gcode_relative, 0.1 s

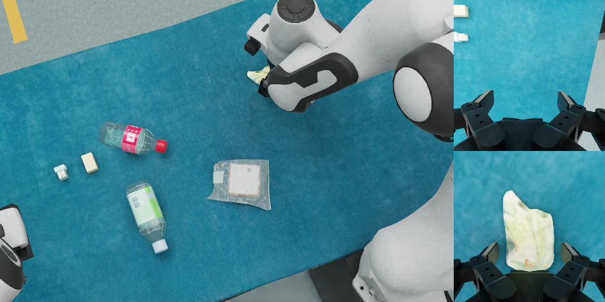R 501 -213 23, 2 0 -100, 46 -89 1, 85. L 305 440 200, 0 -1 -100, -100 0 0, 85. Camera 60 100 1191, 27 -10 -96, -39 -92 -1

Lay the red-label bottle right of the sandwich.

T1 G91 G1 X-0.2 Y5.8 Z16.0 A0.0 B0.2 C0.7 S85.0
